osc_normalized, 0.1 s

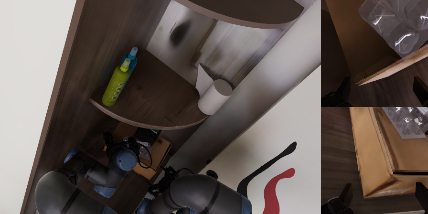R 442 -495 44, 79 23 -57, 54 -70 47, 88. L 576 -292 62, 60 -8 -80, -77 -33 -54, 87. Camera -125 197 1415, 51 -44 -74, -22 -90 38

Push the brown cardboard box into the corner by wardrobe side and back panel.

[0.002, -0.005, 0.003, 0.000, 0.000, 0.000, -0.99, -0.005, 0.000, 0.009, 0.000, 0.000, 0.000, -1.00]
